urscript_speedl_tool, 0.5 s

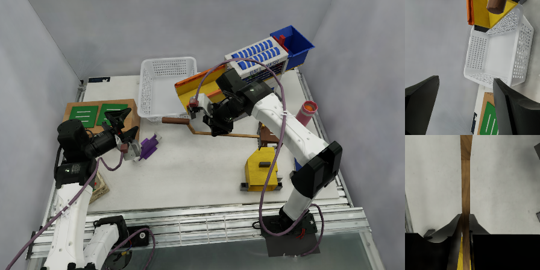R 31 705 429, -61 79 1, 6 4 100, 9. L -230 625 425, 71 18 68, 17 89 -42, 65. Camera 932, -1 86 51, 100 1 0

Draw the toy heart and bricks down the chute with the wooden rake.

speedl(in_tool([0.000, -0.001, 0.000, 0.00, 0.00, 0.00]), a=5) # right
rq_move(255) # right
speedl(in_tool([0.048, 0.004, 0.049, 0.03, 0.40, 0.58]), a=5) # left
rq_move(57) # left
